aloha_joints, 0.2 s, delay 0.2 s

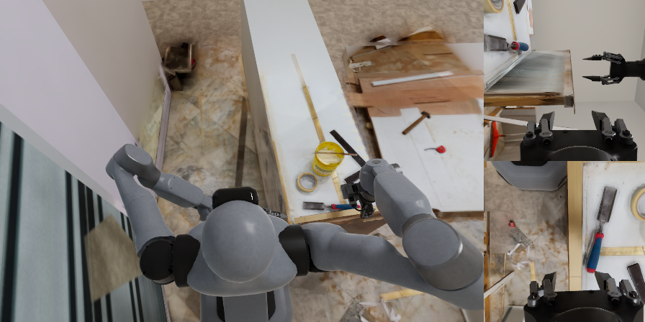R joints -42 -67 -14 137 32 5 -50, 158 -451 236, 0 -17 -99, 100 6 0, 60. L joints 154 65 -67 -117 -147 -4 42, 160 -177 185, -25 -97 0, 0 0 100, 59. Camera -124 -4 1242, 46 -3 -89, -9 -100 -2
[2.684, 1.135, -1.176, -2.043, -2.569, -0.062, 0.740, 0.66, -0.732, -1.167, -0.249, 2.389, 0.559, 0.080, -0.878, 0.67]

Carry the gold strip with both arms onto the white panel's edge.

[2.680, 1.130, -1.171, -2.044, -2.566, -0.058, 0.744, 0.67, -0.727, -1.174, -0.245, 2.386, 0.563, 0.086, -0.884, 0.66]
